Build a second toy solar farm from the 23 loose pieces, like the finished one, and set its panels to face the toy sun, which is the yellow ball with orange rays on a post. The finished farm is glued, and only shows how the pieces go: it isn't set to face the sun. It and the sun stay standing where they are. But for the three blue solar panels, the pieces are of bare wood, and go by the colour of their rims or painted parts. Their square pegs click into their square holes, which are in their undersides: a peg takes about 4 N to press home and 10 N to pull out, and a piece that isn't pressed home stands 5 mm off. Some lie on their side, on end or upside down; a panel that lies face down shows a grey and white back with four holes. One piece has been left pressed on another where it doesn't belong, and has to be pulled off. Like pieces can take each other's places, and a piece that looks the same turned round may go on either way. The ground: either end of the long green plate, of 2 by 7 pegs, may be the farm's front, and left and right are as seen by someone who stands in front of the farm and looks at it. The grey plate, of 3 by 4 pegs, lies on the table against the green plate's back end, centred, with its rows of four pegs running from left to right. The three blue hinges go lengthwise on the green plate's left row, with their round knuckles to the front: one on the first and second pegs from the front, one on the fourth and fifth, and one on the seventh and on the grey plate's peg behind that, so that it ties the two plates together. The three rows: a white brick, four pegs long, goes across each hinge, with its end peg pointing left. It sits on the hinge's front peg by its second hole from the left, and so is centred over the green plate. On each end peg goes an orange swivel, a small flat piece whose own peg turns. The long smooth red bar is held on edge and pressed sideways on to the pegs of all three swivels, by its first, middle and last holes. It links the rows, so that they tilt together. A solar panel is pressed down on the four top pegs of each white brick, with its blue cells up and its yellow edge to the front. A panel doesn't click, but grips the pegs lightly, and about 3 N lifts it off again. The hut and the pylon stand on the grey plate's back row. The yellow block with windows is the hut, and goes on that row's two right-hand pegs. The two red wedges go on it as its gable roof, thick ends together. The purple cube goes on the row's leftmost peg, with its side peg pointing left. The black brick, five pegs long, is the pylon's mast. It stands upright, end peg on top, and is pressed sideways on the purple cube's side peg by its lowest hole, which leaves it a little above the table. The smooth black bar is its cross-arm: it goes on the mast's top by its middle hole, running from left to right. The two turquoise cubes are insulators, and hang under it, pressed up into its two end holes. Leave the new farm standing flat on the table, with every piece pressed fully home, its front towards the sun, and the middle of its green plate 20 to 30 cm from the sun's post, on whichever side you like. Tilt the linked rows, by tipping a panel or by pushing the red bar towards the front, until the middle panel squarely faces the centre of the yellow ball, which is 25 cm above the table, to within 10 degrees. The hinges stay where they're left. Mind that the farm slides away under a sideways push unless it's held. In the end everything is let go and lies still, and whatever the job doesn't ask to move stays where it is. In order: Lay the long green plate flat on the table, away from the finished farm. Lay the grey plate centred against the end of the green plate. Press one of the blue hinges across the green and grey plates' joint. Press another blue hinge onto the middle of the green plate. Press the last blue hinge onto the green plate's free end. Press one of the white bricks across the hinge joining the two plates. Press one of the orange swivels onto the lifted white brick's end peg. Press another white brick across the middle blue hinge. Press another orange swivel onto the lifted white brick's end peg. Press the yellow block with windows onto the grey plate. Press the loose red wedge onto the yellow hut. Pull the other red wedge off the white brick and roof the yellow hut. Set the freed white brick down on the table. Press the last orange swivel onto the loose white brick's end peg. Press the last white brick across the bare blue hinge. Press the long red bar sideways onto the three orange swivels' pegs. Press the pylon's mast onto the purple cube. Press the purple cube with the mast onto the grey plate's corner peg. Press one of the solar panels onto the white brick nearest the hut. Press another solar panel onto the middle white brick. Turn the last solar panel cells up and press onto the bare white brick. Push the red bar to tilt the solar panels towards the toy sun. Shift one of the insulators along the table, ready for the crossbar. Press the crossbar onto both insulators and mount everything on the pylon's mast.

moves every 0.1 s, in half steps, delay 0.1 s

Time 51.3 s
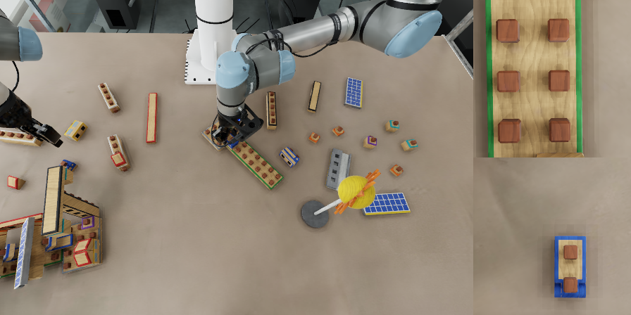C564 R372648331500600500406499534053 L500670350500600499427499432043

L501452502
L501438502
L502442499
L501448497
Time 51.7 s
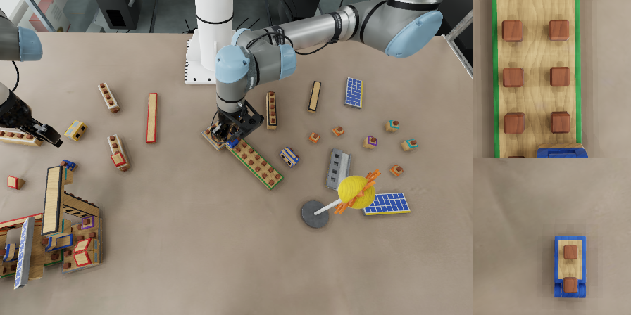C564 R372648331500600500406499534053 L499665351500600499427499432043

L501462497
L501474497
L498482496
L498488496
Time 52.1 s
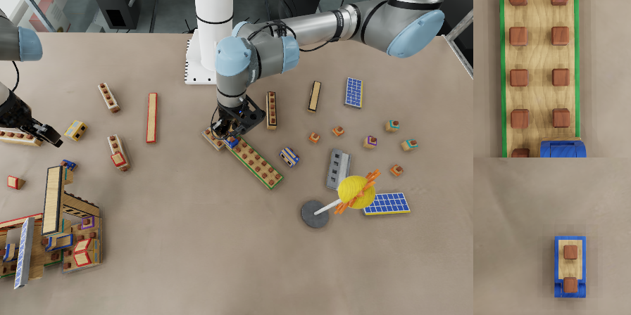C564 R372648331500600500406499534053 L500661351500600500427500432043

L498490496
L499492498
L499494498
hold
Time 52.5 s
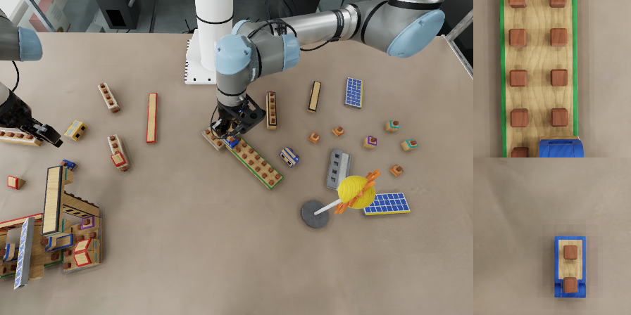C564 R372648331500600500406499534053 L500660350500600500427499432043

hold
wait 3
R497518488
R491534476
R484564452
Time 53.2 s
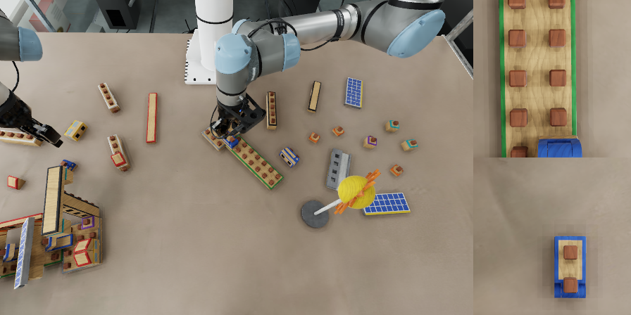C564 R371648331500600500406499534053 L500659350500600500427499432043

R477590433
R476604432
R475612434
R482606453
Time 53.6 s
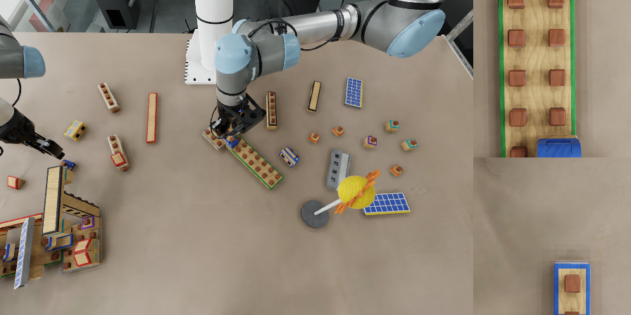C564 R369657324499600500406499534053 L500659350499600499427499432043

R488600470
R495584485
R498568492
R500546496
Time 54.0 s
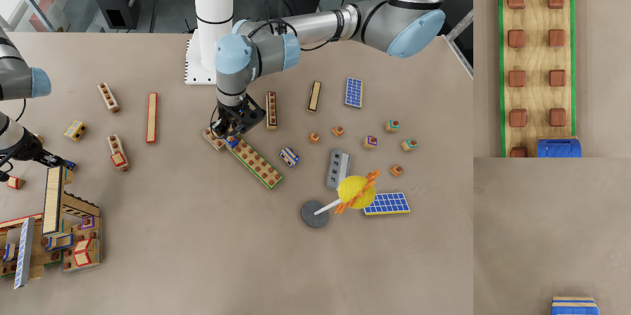C564 R367669319500600500406499534053 L500660350499600499427499432043

R501530497
R500516500
R500508500
R501504502
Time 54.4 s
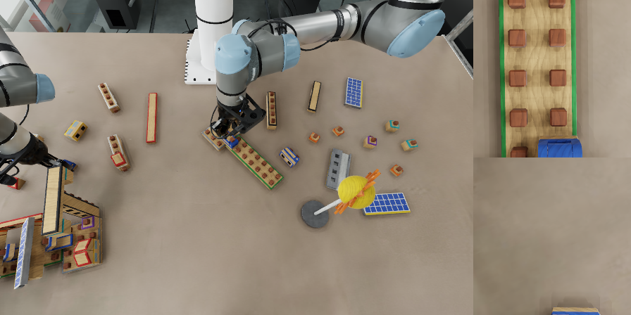C564 R367674319500600500406499534053 L500660350500600500427499432043

hold
hold
hold
R500500500500502500460
R500500500500502500460
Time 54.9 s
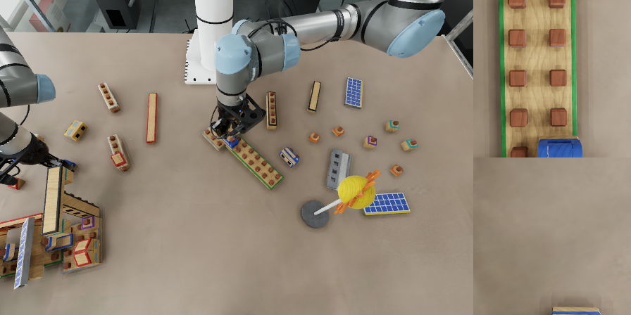C564 R367674319500600500406499534053 L500660350500600500427499432043

R500498500500502500460
hold
R500498500500500500460
R500500500500500500469
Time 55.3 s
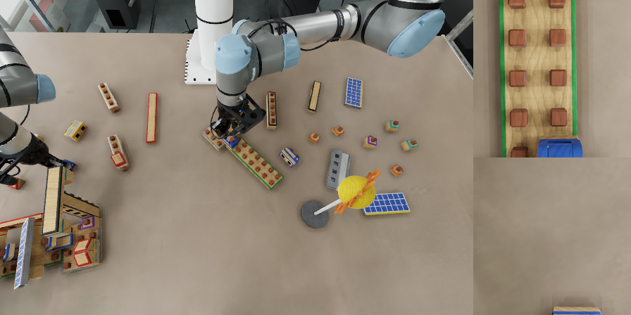C564 R367674319500600500406499535032 L500660350500600500427499432043

R499500498500500500469
R499476498500500500469 L521496497
R499452498 L540490496
R511410504502490504490 L582480492
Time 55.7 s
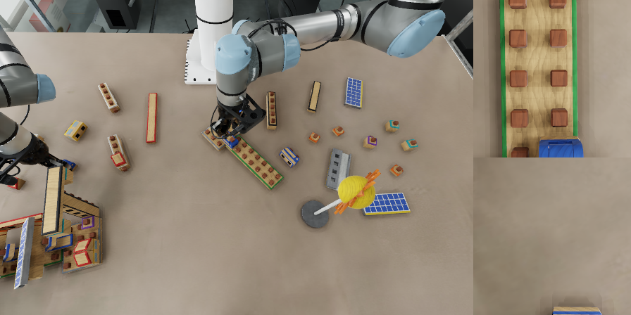C564 R367673319499600501406499535032 L500660350500600500427500432043

R520376510504480509490 L617470486
R558350519507468514490 L656460483
R593334527507460519490 L684454481
R634340529508448521490 L702448481
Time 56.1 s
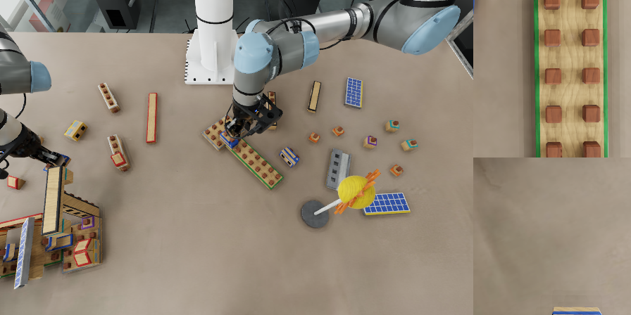C564 R370661320496600502404496529032 L513657349500600500427500432043

R664348533510440522490 L712446481
R677374533513412518490 L714446480
R683394530517386516490 L712446481
R676416529519364513490 L695450482
